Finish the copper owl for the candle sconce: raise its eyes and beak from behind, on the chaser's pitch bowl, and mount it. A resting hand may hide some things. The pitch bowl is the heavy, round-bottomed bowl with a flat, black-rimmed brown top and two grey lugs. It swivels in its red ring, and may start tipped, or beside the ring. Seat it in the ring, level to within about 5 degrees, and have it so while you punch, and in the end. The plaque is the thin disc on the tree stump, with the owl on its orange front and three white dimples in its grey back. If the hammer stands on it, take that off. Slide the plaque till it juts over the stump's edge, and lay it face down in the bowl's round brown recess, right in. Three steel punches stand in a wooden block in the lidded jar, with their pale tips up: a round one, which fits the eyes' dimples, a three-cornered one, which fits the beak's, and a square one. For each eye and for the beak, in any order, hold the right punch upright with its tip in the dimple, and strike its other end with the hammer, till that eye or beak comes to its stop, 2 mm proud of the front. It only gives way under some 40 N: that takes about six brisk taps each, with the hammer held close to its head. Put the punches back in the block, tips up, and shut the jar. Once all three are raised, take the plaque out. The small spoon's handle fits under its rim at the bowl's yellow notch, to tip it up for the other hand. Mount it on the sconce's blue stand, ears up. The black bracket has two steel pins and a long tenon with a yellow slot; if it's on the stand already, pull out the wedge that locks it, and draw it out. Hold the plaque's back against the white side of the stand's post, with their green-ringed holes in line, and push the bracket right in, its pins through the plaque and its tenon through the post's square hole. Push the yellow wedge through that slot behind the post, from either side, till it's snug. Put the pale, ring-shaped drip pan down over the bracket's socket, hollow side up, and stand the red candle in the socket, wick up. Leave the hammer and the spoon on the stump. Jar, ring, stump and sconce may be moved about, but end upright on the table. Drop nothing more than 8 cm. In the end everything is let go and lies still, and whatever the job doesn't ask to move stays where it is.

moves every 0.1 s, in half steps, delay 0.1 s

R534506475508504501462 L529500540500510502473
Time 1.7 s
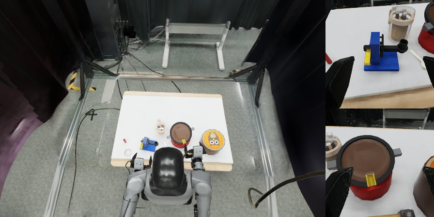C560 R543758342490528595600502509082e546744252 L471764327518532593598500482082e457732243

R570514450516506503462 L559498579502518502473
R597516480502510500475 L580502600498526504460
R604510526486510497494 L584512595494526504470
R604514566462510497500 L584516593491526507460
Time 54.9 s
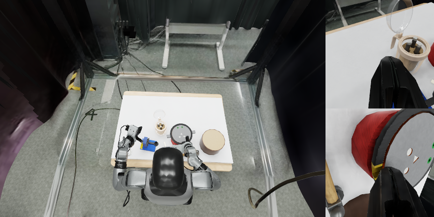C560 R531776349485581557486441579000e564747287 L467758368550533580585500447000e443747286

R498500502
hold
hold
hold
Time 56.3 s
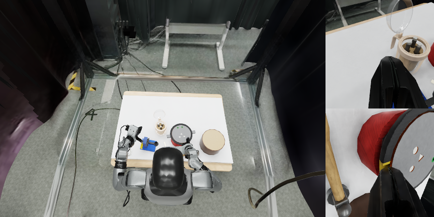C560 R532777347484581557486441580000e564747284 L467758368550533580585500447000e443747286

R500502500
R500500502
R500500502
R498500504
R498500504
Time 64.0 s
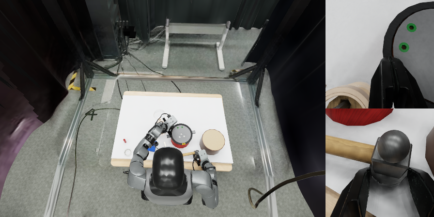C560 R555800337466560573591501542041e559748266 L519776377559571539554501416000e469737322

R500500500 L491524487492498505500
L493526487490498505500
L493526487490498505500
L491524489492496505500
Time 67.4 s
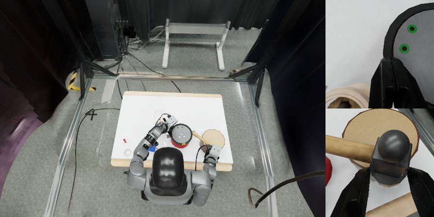C560 R575767335534561571589502455041e546752269 L519776377559570540554503416000e469737321

R546510550500534496490e506506570 L489530485490498505500
R539502561504532500490 L489530485490498505500
R533502563506530500490 L489528485490496505500
R535504555504528498490 L491528485490496505500
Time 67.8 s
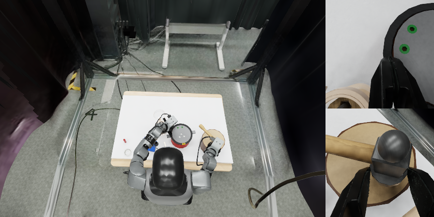C560 R582770345547562563579501439041e545753282 L519776377559570540554503416000e469737321

R536502549504528496490 L491528485490496505500
R521496532504516498490 L491530485490498505500
R516500529504512498490 L489530485490498505500
R514502527504510498490 L489530485490496505500
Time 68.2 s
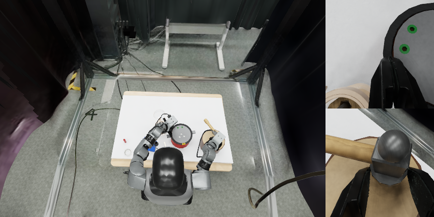C560 R587772351556563554570500428041e545752292 L519776377559570540554503416000e469737321

R515500533506512498490 L489528485490496505500
R512494527508508495490 L489530485490496505500
R508494519508504495490 L491530483488498505500
R503496514506500496490 L491530483488498505500
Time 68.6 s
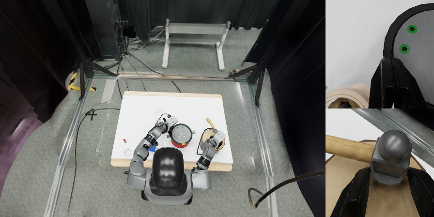C560 R589775353559563551565501424041e545752294 L519776377559570540554503416000e469737321

R499498514506500496490 L489530485490496505500
R497500514506498496490 L489528485490496505500
R497498514506498496490 L489530485490496505500
R495500512 L491530483490498505500
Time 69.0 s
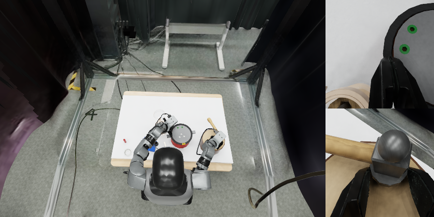C560 R591776354561561551564501423041e545752294 L519776377559570540554503416000e469737322

R493504511 L491530483490498505500
R491504509 L491530483490498505500
R491502507 L491528485490496505500
R490502505 L491528485490496505500
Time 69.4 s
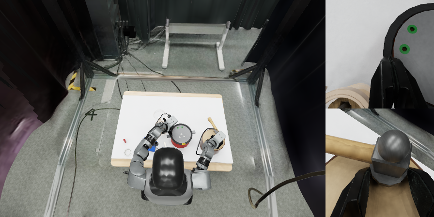C560 R591776354562559551563501422041e545752293 L519776377559570540554503416000e469737322

R488502505 L489530485490496505500
R490502505 L489530485490498505500
R488502505 L489530485490498505500
R488502505 L489530485490498505500
R488502505 L489528485490496505500
R488502505 L489528485490496505500
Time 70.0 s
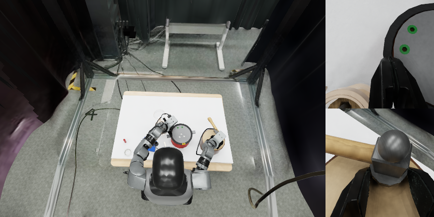C560 R591776354562559551563501422041e545752293 L519776377559570540554503416000e469737321

R488502505 L491528483490496505500
R490502505 L491530483488498505500
R492502505 L491530483488498505500
R492502505 L491530485490498505500
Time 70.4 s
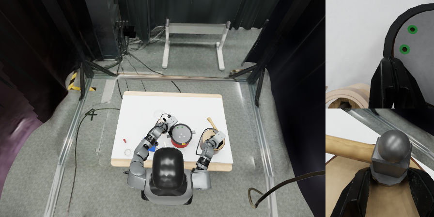C560 R591776355562559552564501423041e545752293 L519776377559570540554503416000e469737321

R494502502 L489528485490496505500
R494502502 L489528485490496505500
R494502504 L491530483490498503500
R494502502 L491530483490498503500
R494502502 L491528483490498503500
R494502502 L489528483490498505500
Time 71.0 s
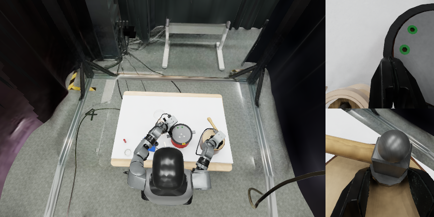C560 R591776355562559552564501423041e545752293 L519776377559570540554503416000e469737321

R494502502 L491528483490498505500
R494502502 L491530483488498505500
R494502502 L491530485488496505500
R496502502 L491528485488496505500
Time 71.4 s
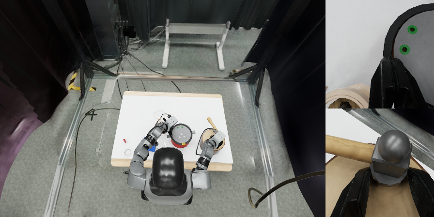C560 R591776355562559552564501423041e544752293 L519776377559570540554503416000e469737321

L489530485490496505500
L487530483490496505500
R498502500500498502518 L491500487492498503500
R498502500500498502518 L495470488496500500500
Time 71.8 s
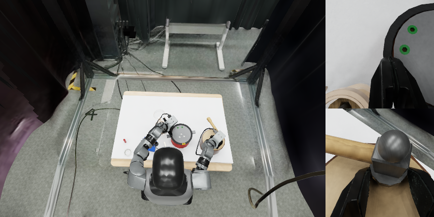C560 R590776355562559552564500423042e544752293 L519776377558571540554503416000e469737321

R500500500500500500516 L475456490500494498500
R508498497 L463446495507490491500
R495474484 L425464486509480487500
R480452476500502500500 L390484481507472487500
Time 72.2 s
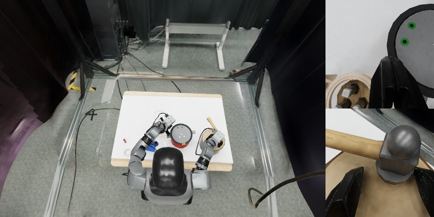C560 R589776355559560553566501425058e544752293 L513771375556571543558504418000e463738319

R465442487502484498493 L378488478509468485500
R460444503504468496493 L380482482513468483500
R448464526504446496483 L374482482513468483500
R439474543506432498486 L366484483513466485500
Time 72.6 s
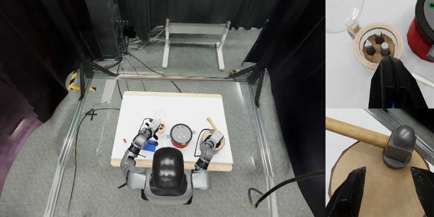C560 R581769354550561561578500437047e546752291 L487771370550565557574502433000e449744305

R434482550506424500480 L391482489513472487500
R430484552506424500486 L415484493511478489500
R430486550506424502488 L440488497509484491500
R430490548504424502494 L447494494505486494500
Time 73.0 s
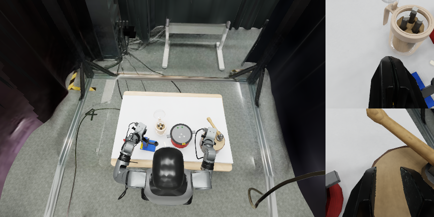C560 R570767361521560577597499475027e555750290 L472770368545559567583502444000e443745296

R434488548504426502500 L466498497502492496500
R432486550504426502500 L480500498
R432484550506426502500 L490502497
R438484549506428502500 L492504497
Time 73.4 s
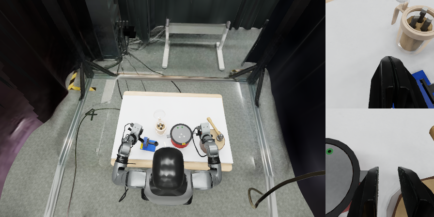C560 R557766369482561577597500523023e567744293 L468769368543557570585501447000e442745293

R433486542504440500500 L492504497
R433490536504450498500 L494504497
R415496521500468496500 L492504497
R407498514497484492500 L492504497
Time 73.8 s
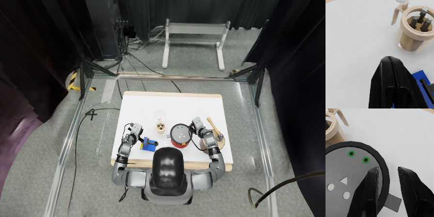C560 R541766374453561564581502558023e569738302 L468769368543557570585501447000e442745293

R392500505495500490500 L492504497
R386498499495510488500 L492504497
R383502496493516489500 L492504497
R389502497491518487500 L494504497
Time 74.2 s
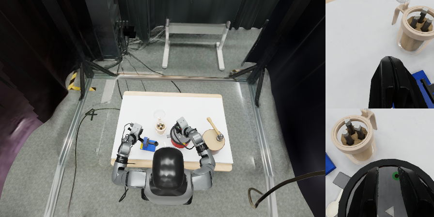C560 R518769372452567557578504562023e557741309 L467769368543557570585501447000e441745293

R414502501493518487500 L498504498
R430504502493516489500
R459510513499514490500
R472514522502512494500
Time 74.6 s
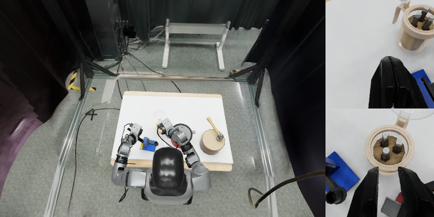C560 R499771370459574554582503557023e539742313 L467769368543557570585501447000e441745293

R494508525504510496500
R498496520506506500500
R505488518506504502500
R503484516506504502500
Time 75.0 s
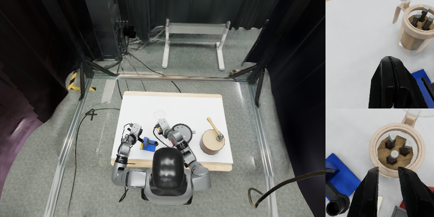C560 R497774371464576554584501555023e535741313 L467769368543557570585501447000e441745293

R503486516506504502500
R503486516506504502500
R503486516506504502500
R503484516506504502500
R503484516506504502500
R503486516506504503500
R503486516506504503500
R503486516506504503500
R505486516506504502500
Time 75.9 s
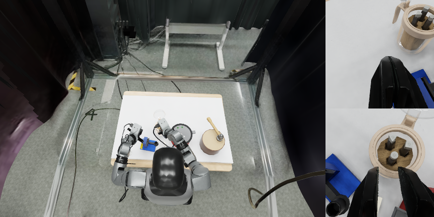C560 R497774371464576554584501555023e535741313 L467769368543557570585500447000e441745293

R505486516506504502500
R505486516506504502500
R505486516506504502500
R505486516506504502500
R503488514506504502500
R503492510
R502496504
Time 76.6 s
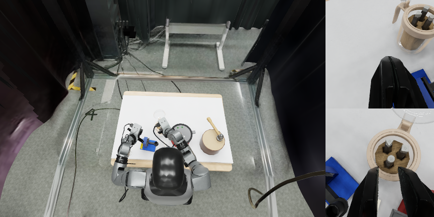C560 R497772372464574556584500554023e535741314 L467769368543557570585500447000e441745293

hold
hold
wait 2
R499508510
R495516516
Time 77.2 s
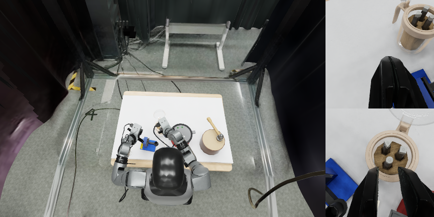C560 R497772373464574557585500553023e535741314 L467769368543557570585500447000e441745293

R495520518
R495518514
R495514510
R493512509
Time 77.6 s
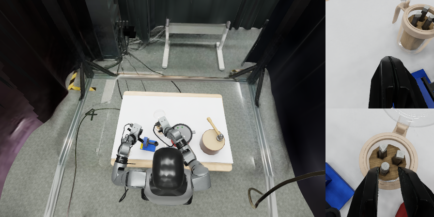C560 R497775376465574558585499552023e535740315 L467769368543557570585500447000e441745293

R493512509
R493514509
R495512508
R494506504
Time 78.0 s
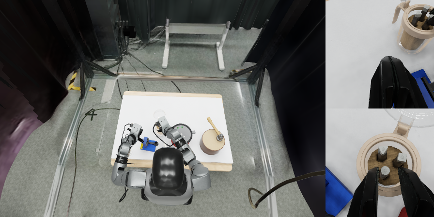C560 R497777377465574558585500552023e534739315 L467769368543557570585500447000e441745293

R496502502
R498500500500500502478
R498498500500500502478
R500498502502500500490
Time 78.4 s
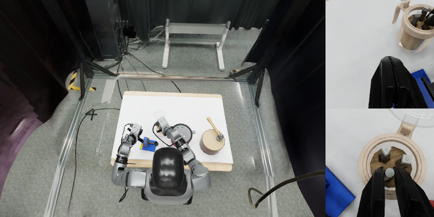C560 R496778377464574557585501553011e533739316 L467769368543557570585500447000e441745293

R500498502502500500490
R500498502502500500490
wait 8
R500474500
R500448500
R500412498
